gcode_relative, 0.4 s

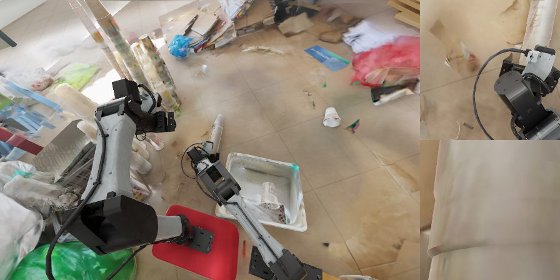R 431 252 27, 71 5 -70, 7 -100 0, 96. L 321 335 465, 44 13 -89, 29 -96 1, 98. Camera 57 -28 948, 43 29 -86, 29 -94 -17

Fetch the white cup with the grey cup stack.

T1 G91 G1 X-0.2 Y-0.1 Z0.1 A0.1 B0.0 C-0.3 S92.0
T2 G91 G1 X0.0 Y0.0 Z0.0 A0.0 B0.0 C0.0 S98.2
